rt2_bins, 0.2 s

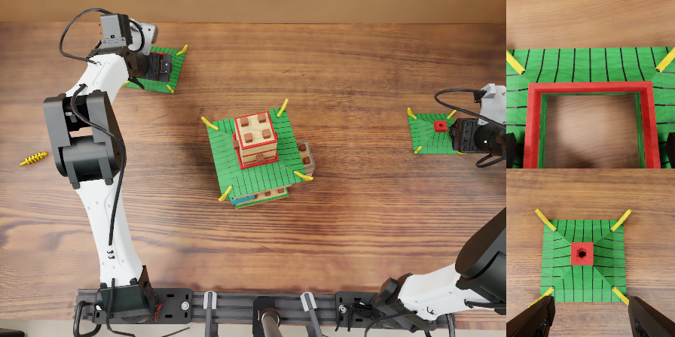R 367 -431 115, 57 -1 -82, 0 -100 1, 46. L 601 301 24, 59 -10 -80, -17 -99 0, 94. Camera -7 14 837, 36 2 -93, 2 -100 -1

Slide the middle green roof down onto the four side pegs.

0 130 128 123 128 128 128 129 128 128 128 128 128 128 0
